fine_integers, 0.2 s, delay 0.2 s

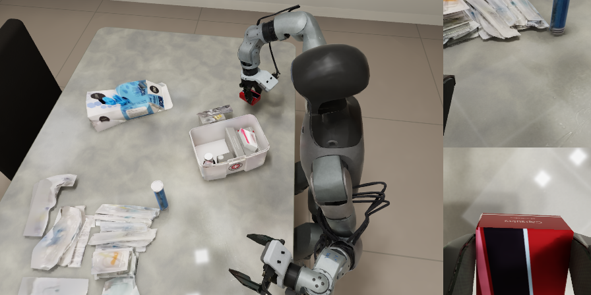R 196 -269 85, -19 10 -98, 52 85 -1, 42. L 158 287 172, 91 -32 -27, -33 -94 -2, 82. Camera 162 513 908, 10 -56 -82, -98 -18 0
19607,-26891,8544,-7943,-28211,-721,4152,15753,28701,17198,23304,-4148,17626,8180

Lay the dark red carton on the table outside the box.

19750,-26968,5822,-7896,-28333,-647,3477,15751,28698,17203,23306,-4153,17623,8180
